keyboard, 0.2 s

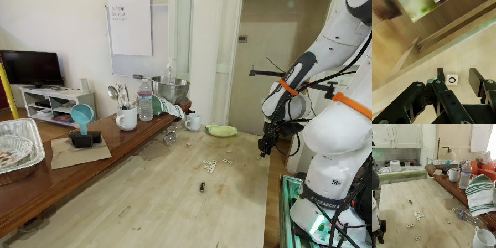R 402 481 818, -1 100 3, -83 1 -56, 39. Camera 525, 2 39 92, 100 -4 0

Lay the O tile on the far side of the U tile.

> a6 f9 w12 x1
